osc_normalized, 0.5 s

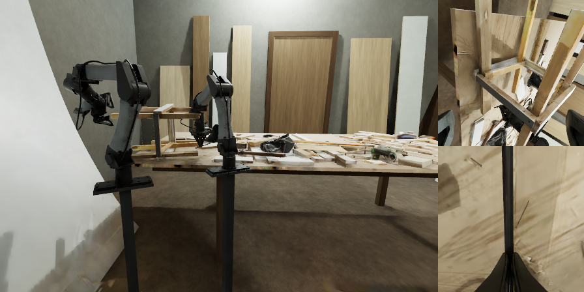R 333 -209 72, 9 -7 -99, -80 -60 -3, 6. L 246 262 264, 65 -47 -60, 64 -10 76, 98. Camera -889 233 333, 89 -41 -20, -42 -91 1

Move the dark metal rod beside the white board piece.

[-0.268, -0.194, 0.138, -0.005, 0.016, -0.411, 1.00, 0.000, 0.000, 0.000, 0.000, 0.000, 0.000, -1.00]
